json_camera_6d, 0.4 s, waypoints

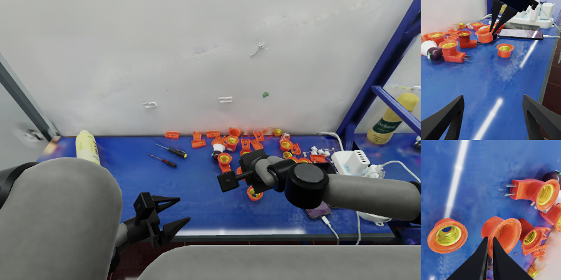R 110 105 605, -16 32 93, -33 -91 25, 5. L -76 181 536, 85 -24 47, 50 63 -59, 59. Base. Camera 586, 0 -69 -72
{"right": {"position": [0.110, 0.105, 0.605], "rotation": [-0.931, 0.267, -0.250, -0.328, -0.910, 0.253], "gripper": 0.005}, "left": {"position": [-0.076, 0.181, 0.536], "rotation": [0.154, -0.737, -0.658, 0.500, 0.632, -0.592], "gripper": 0.059}, "base": [0.000, 0.000, 0.000]}

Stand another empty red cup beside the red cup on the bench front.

{"right": {"position": [0.092, 0.136, 0.599], "rotation": [-0.927, 0.267, -0.264, -0.334, -0.908, 0.253], "gripper": 0.000}, "left": {"position": [-0.076, 0.181, 0.536], "rotation": [0.154, -0.737, -0.658, 0.500, 0.632, -0.592], "gripper": 0.059}, "base": [0.000, 0.000, 0.000]}
